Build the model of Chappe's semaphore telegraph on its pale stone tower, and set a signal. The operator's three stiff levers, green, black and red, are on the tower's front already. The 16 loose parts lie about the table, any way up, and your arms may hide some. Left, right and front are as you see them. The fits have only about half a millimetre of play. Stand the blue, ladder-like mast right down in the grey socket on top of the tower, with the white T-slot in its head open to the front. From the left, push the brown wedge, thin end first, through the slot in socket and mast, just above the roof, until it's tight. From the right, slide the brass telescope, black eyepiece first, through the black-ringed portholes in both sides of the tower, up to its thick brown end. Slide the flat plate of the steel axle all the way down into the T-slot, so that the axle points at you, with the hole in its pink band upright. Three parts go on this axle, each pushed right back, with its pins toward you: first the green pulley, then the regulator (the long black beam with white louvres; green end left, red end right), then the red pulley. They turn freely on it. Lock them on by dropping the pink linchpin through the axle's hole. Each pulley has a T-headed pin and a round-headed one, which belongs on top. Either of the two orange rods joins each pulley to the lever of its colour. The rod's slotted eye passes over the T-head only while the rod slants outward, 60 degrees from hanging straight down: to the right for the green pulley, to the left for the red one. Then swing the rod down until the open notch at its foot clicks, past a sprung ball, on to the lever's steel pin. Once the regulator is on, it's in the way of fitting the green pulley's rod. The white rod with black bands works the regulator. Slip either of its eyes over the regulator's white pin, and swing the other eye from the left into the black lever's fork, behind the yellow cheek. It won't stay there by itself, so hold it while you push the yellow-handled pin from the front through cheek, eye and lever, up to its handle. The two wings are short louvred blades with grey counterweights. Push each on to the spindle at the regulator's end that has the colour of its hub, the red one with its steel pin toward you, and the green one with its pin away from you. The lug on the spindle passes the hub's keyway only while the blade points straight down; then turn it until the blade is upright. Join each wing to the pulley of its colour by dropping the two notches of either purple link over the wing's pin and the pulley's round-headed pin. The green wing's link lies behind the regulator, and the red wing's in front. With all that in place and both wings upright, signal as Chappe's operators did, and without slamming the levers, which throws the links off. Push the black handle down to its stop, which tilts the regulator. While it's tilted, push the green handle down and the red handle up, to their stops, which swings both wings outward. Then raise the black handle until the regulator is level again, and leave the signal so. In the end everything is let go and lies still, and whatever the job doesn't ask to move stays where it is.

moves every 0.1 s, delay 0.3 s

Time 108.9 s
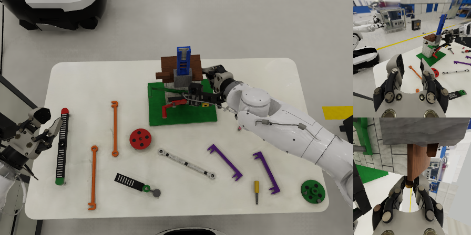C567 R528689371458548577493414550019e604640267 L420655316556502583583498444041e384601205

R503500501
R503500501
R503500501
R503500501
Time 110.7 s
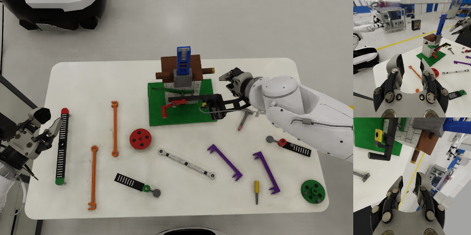C567 R541674353468572561457431559029e619624263 L420655316556502583583498444041e384601205

R522523487493493484500
R521528489493494485500e496483504
R515523492495496490500e495481505
R515523495496496490500
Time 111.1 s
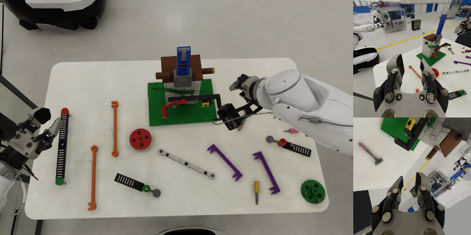C567 R550677347480584550436450559028e620618263 L420655316556502583583498444041e384601205

R516529494495496488500
R514532493495496488500
R512534494495495489500e484491510
R512535494494495489500e481489512
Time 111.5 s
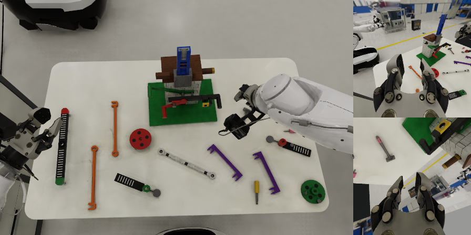C567 R555686343490590543425465556028e617614265 L420655316556502583583498444041e384601205

R513529497495496489500
R510519499497498493500
R507517499497498494500
R507516499497498493500e481490509
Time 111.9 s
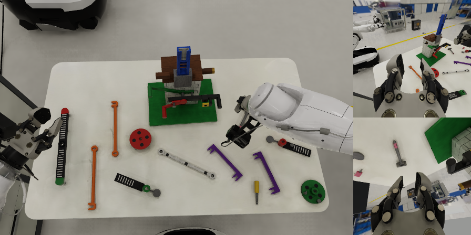C567 R559699341501593535417481553028e611612269 L420655316556502583583498444041e384601205

R505515499498498493500e479487510
R507509502499498494500
R506508501499499496500
R505507501499499496500
